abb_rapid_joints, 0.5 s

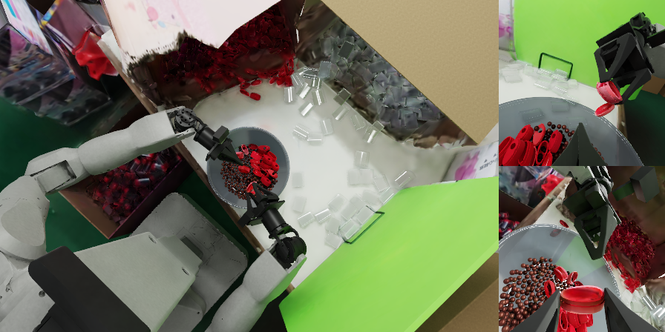R joints 12 -8 2 119 23 18 78, 414 -41 195, 22 91 -36, 79 5 61, 39. L joints 0 33 -22 -102 36 14 60, 449 43 180, 8 -100 -6, -95 -9 29, 0. Camera 385 -68 1225, 7 8 -99, 68 -74 -1
T_ROB_R: MoveAbsJ [12.5,-7.6,1.8,118.9,22.8,18.2,77.7], vmax, fine, tool0;
T_ROB_R: g_MoveTo 39.1;
T_ROB_L: MoveAbsJ [-0.2,33.1,-22.0,-101.8,35.5,14.2,59.7], vmax, fine, tool0;
T_ROB_L: g_MoveTo 0.0;

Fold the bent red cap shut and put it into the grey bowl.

T_ROB_R: MoveAbsJ [4.8,-4.7,3.6,110.2,13.9,19.2,78.4], vmax, fine, tool0;
T_ROB_R: g_MoveTo 28.7;
T_ROB_L: MoveAbsJ [-0.2,33.1,-22.0,-101.8,35.6,14.2,59.7], vmax, fine, tool0;
T_ROB_L: g_MoveTo 0.2;
